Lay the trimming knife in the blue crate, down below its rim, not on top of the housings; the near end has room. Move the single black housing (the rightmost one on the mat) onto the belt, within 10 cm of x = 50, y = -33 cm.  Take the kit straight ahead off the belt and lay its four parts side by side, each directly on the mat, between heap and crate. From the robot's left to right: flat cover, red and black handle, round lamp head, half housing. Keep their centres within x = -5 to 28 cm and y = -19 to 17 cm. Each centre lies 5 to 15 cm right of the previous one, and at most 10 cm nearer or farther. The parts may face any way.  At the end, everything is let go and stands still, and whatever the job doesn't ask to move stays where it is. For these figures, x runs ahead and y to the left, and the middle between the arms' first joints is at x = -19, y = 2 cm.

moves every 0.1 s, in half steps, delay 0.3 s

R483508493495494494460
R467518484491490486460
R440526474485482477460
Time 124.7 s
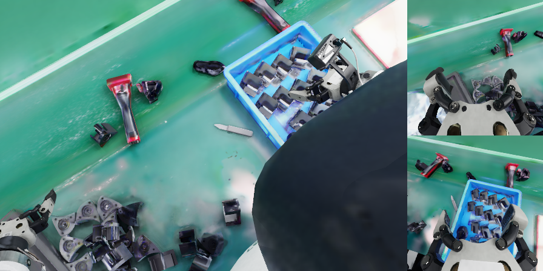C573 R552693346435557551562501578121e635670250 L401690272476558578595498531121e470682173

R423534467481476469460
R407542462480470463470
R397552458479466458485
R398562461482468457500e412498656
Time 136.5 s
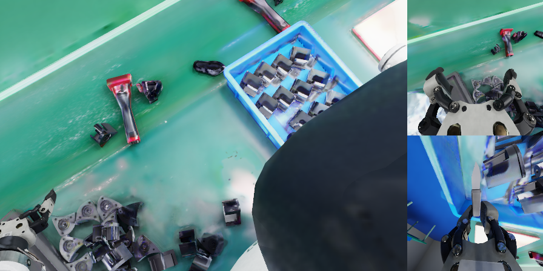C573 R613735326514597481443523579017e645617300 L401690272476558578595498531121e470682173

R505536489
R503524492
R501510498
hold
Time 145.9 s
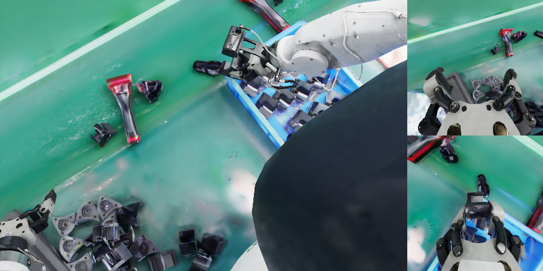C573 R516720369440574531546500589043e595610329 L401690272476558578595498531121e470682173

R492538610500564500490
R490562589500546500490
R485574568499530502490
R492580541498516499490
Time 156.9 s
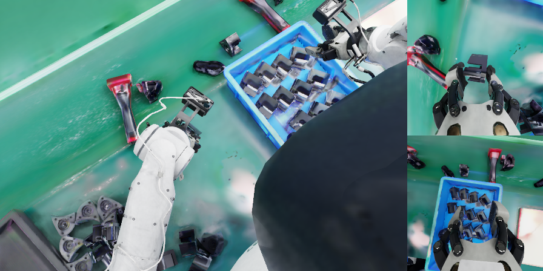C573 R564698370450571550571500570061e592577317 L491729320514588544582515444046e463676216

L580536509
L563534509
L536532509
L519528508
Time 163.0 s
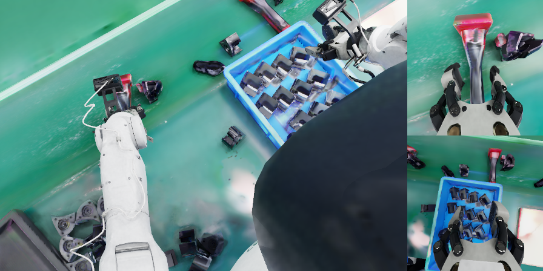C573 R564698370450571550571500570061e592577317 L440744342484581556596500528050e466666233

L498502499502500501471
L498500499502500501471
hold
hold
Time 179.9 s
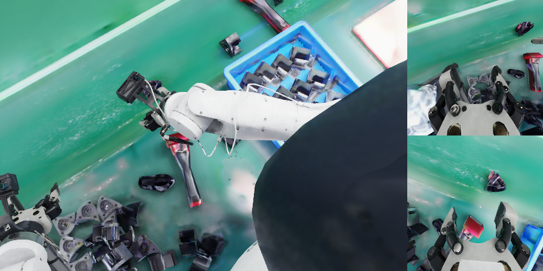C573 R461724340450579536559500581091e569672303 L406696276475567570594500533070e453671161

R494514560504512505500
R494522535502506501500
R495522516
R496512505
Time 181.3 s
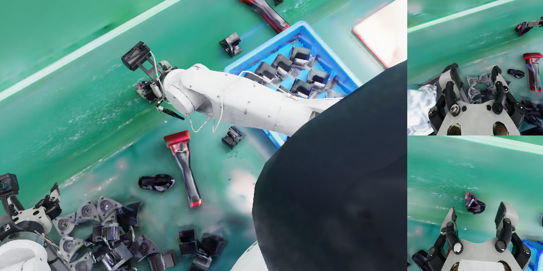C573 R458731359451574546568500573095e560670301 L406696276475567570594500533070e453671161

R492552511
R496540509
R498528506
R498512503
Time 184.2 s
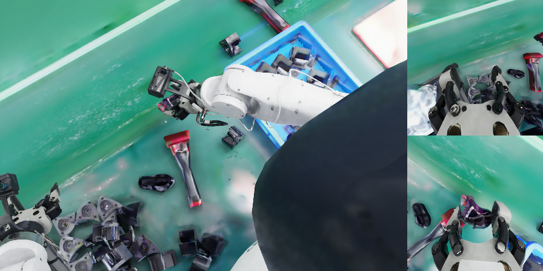C573 R477726336434573514522500598068e593670307 L406696276475567570594500533070e453671161

R587514397501438498490
R563544413500450497490
R539566429500464497490
R512574457500482497490
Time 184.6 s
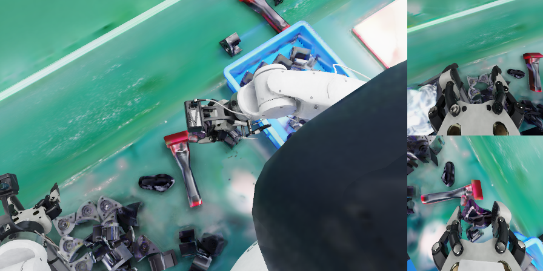C573 R495725314434573483474499597068e610664308 L406696276475567570594500533070e453671161

R496570475498494499490
R491554489
R494542491
R495528494
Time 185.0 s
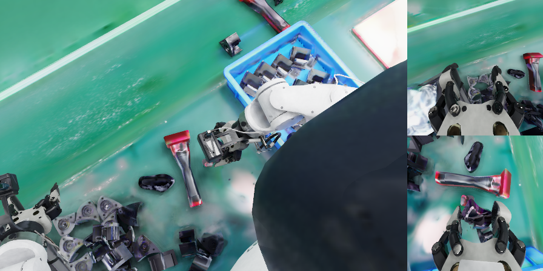C573 R498737305438574473458499591068e611665307 L406696276475567570594500533070e453671161

R497522493
R501514496
R502506494
R502502497
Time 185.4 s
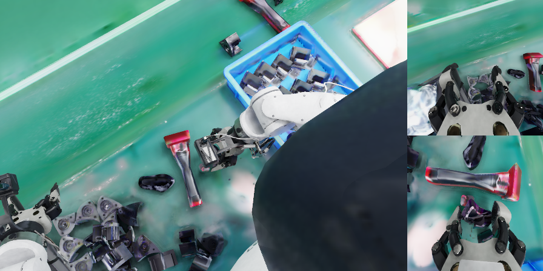C573 R497743304439574472458500591068e608668306 L406696276475567570594500533070e453671161

R502502497
R502502497
R502502497
hold
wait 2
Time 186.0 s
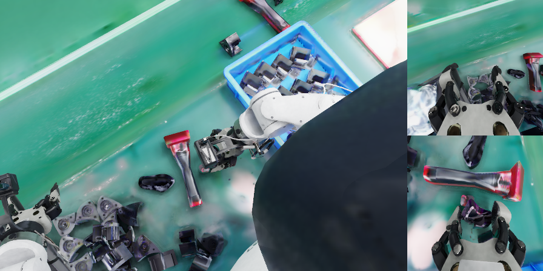C573 R497744304439574472458500591068e607668305 L406696276475567570594500533070e453671161

R500500500500500500519
R500500500500500500519
R500500500500500500516
R500498500
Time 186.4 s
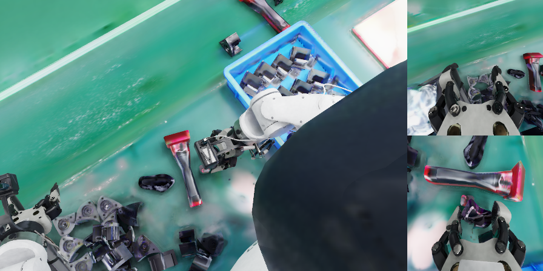C573 R497744304439574472458500591070e607668305 L406696276475567570594500533070e453671161

R505480504
R511462505
R522434521502506501500
R532416531502512501500
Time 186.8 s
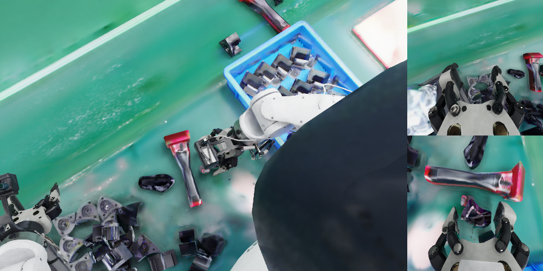C573 R498743303439574472458501591086e609667306 L406696276475567570594500533070e453671161

R551410549502526501500
R565410560500538500500
R577420568501546498500
R577426568503548500500
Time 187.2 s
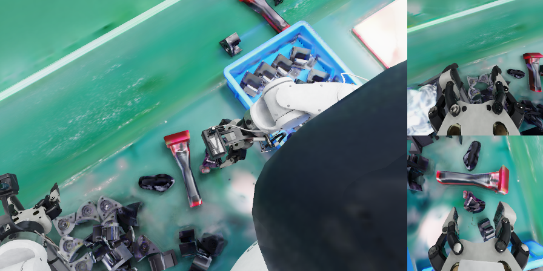C573 R504728309436574478468500595086e619659307 L406696276475567570594500533070e453671161

R570440560501544498500
R562450555500540500500
R550460544500534500500
R543468536501526498500
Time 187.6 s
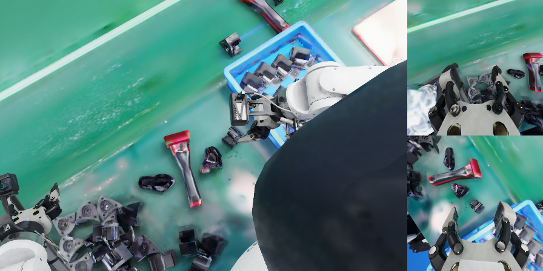C573 R517714322433574499499500600086e633645306 L406696276475567570594500533070e453671161

R528476526500518500500
R520484520502514501500
R510492510502506501500
R503496502
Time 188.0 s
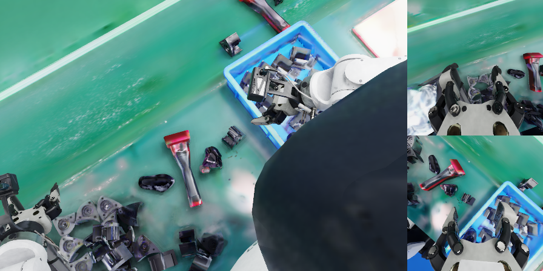C573 R527706331435574515523501597086e640632304 L406696276475567570594500533070e453671161

hold
hold
hold
hold
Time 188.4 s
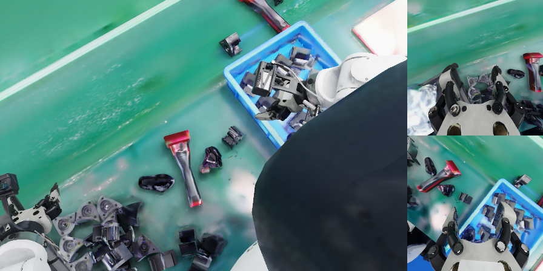C573 R529705333435574517526500597086e641629303 L406696276475567570594500533070e453671161

hold
hold
hold
hold
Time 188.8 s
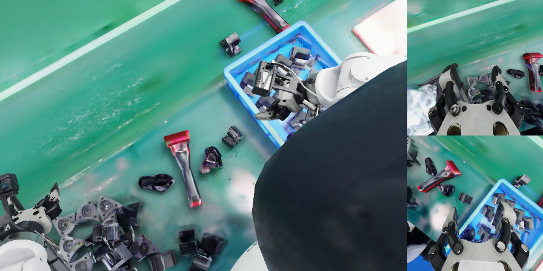C573 R529705333435574517526500597086e641629303 L406696276475567570594500533070e453671161

hold
hold
hold
hold
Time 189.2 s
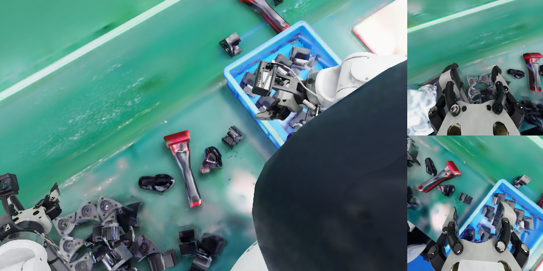C573 R529705333435574517526500597086e641629303 L406696276475567570594500533070e453671161

hold
hold
hold
hold
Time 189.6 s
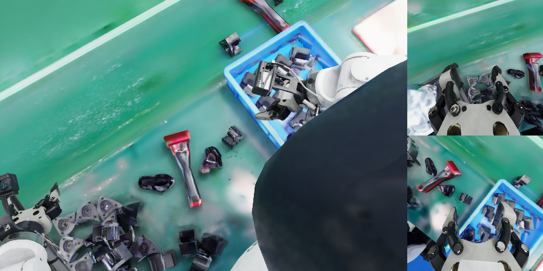C573 R529705333435574517526500597086e641629303 L406696276475567570594500533070e453671161

done
